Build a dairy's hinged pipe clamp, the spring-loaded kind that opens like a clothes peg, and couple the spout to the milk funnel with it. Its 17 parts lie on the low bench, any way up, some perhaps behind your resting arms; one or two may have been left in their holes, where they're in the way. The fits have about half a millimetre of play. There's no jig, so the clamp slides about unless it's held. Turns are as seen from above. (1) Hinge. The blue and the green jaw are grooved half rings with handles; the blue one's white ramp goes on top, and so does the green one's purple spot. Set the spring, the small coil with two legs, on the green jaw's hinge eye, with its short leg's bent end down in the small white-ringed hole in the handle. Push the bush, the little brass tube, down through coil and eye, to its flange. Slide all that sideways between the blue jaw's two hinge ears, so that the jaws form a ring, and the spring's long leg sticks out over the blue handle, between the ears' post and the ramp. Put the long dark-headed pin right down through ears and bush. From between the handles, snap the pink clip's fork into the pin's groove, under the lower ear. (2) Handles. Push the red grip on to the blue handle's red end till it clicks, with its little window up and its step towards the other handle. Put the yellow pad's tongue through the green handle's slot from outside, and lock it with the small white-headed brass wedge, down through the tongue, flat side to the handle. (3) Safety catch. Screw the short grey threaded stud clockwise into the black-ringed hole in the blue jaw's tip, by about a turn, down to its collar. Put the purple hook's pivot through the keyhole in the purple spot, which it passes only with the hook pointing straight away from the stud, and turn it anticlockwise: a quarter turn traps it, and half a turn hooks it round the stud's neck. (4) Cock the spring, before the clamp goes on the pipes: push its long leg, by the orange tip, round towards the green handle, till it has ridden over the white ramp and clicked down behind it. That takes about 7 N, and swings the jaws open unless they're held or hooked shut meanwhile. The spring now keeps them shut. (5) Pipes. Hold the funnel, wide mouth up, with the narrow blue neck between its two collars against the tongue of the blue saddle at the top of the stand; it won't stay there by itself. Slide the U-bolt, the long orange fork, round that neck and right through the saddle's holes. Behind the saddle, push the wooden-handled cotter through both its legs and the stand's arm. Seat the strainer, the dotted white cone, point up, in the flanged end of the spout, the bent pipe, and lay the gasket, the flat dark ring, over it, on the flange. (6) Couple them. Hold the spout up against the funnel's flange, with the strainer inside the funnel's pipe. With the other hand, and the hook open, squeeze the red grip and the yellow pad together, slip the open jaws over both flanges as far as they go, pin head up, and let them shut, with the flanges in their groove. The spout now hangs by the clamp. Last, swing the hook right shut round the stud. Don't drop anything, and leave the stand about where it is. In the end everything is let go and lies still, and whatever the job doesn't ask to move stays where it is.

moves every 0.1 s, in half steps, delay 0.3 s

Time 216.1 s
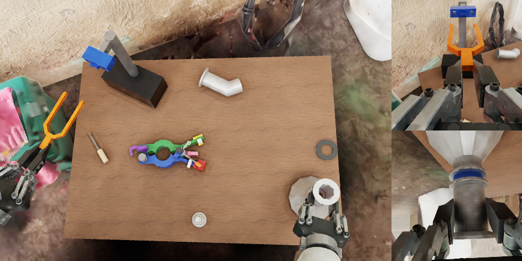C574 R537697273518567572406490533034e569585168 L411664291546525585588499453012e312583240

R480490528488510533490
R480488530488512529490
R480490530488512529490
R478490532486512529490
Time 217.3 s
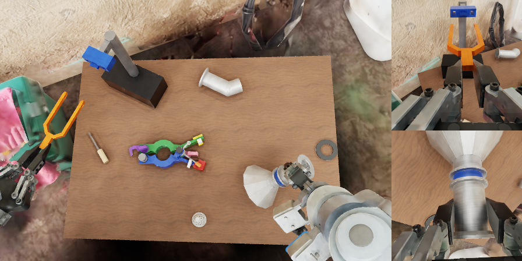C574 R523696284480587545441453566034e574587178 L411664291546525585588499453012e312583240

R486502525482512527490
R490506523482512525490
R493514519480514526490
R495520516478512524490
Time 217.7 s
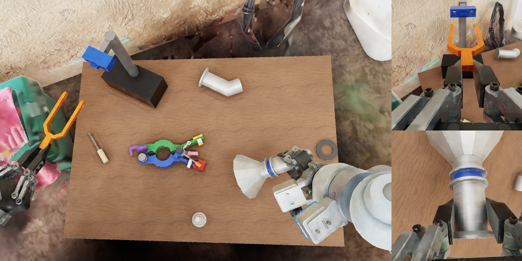C574 R519696288465587536458452577034e575592184 L411664291546525585588499453012e312583240

R497526514476512522490
R497524516474514522490
R497524514474514522490
R497526514476512522490
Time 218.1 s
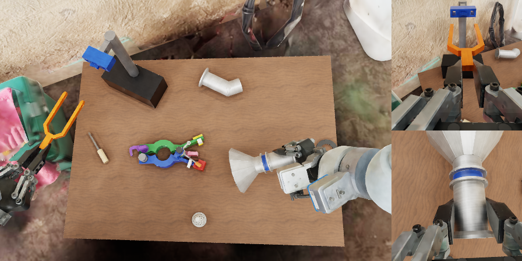C574 R516700290451584523476462589034e574600192 L411664291546525585588499453012e312583240

R497528514476512522490
R495526514474514524490
R497526514474514524490
R497526514474514522490
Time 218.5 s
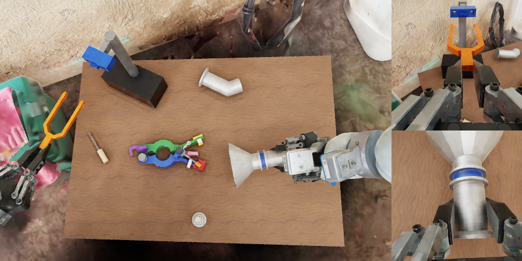C574 R515705291440579513488475596034e571608199 L411664291546525585588499453012e312583240

R497526514477512520490
R499524512481510515490e489520547
R499522510485508513490e497508542
R502520506492504507490
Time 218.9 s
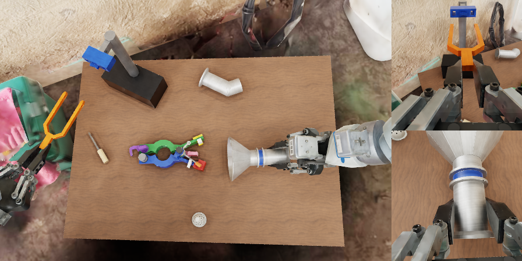C574 R513710293428569504500495600034e566617208 L411664291546525585588499453012e312583240

R502518504
R498514502
R498512502e505494514
R500506502e509490511
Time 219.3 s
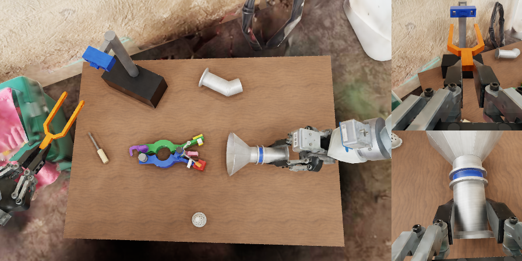C574 R513714293425566502503500600034e565619213 L411664291546525585588499453012e312583240

hold
R502500500498500500514
R502500500498500500514
R500500502500500500511
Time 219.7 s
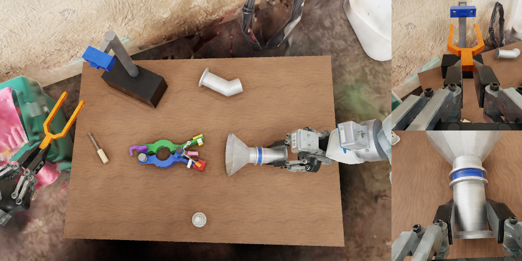C574 R513715293425566502503500600034e566618215 L411664291546525585588499453012e312583240

hold
hold
hold
hold
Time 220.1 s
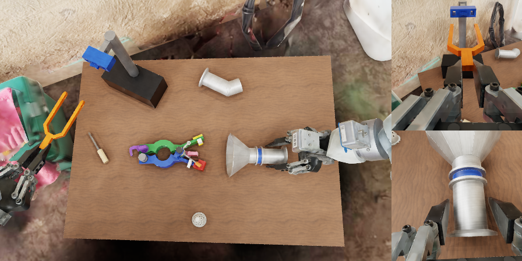C574 R513715293425566502503500600046e566618215 L411664291546525585588499453012e312583240

R500500500499500484500
R502502500500500468500
R496496498501498464500
R494496494499498464500
R494496494499496464500
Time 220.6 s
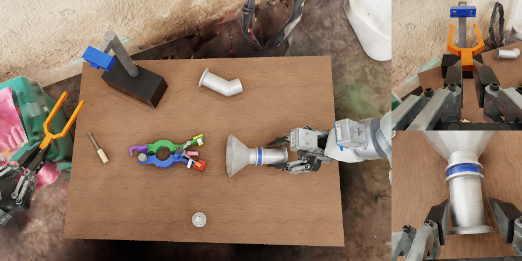C574 R515717294436577502504500600046e568616214 L411664291546525585588499453012e312583240

R494494496499496464500
R492494499499498464500
R492494501501498464500
R492494501501496464500
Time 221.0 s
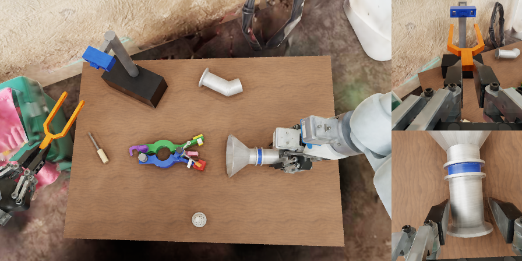C574 R516717293457590501504501600046e570612213 L411664291546525585588499453012e312583240

R490494499500498466500
R490494501500498466500
R492496501499498464500
R488496503499498480474
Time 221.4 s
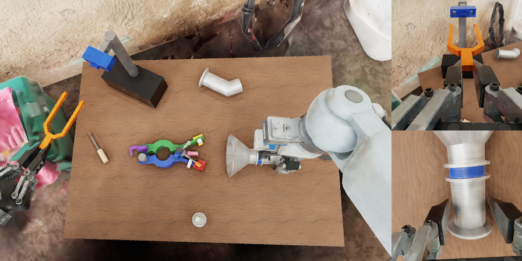C574 R517717293484599501504500600046e570613216 L411664291546525585588499453012e312583240

R486496501500498498474
R500498502500500500482
R502498500500500500487
R502498500500500500488
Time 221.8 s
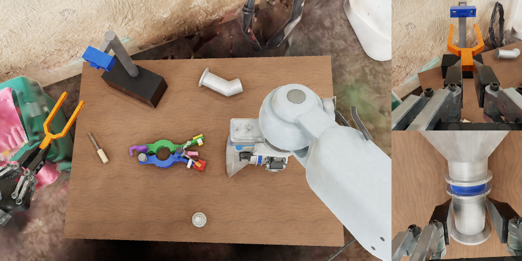C574 R516717293499600500503500600034e568616221 L411664291546526585588499453012e312583240

R502500502500500500488
R500500502
R500498500
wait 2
Le492498471
Le486500441
Le487502429
Le491504426
Le493504426
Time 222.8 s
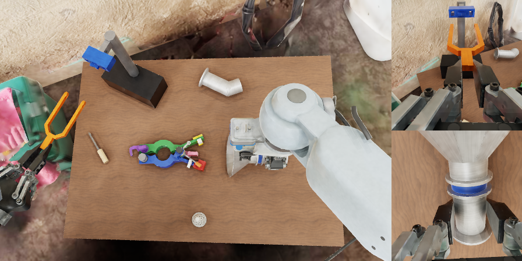C574 R516717293499600500503500600034e568616222 L411664291547526585588499452012e311583233

L496500500e499498484
L494500500e499498484
Le499496512
Le499498488
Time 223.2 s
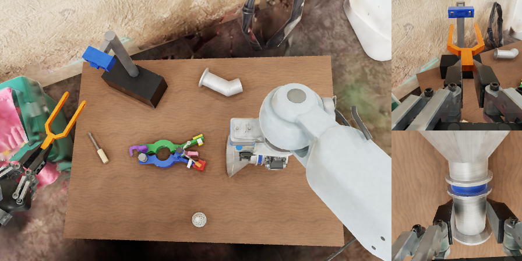C574 R516717293499600500503500600034e568616222 L411665291546526585588499453012e310584224

Le501496512
Le499498486
Le501496512
Le499498488
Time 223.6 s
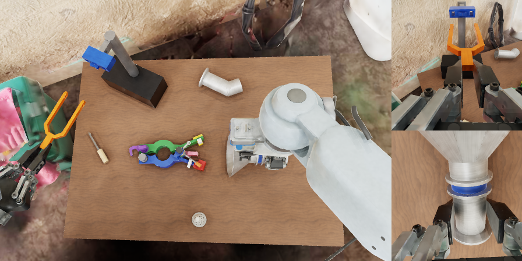C574 R516717293499600500503500600034e568615222 L411665291546526585588499453012e310584223

Le501496512
Le499498488
Le501496512
Le499498488
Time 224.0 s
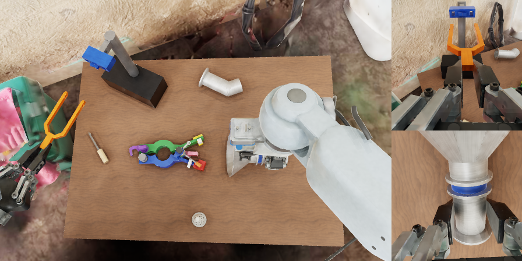C574 R516717293499600500503500600034e568615222 L411665291546526585588499453012e310584223

Le501496512
Le499498488
Le501496512
Le499498488
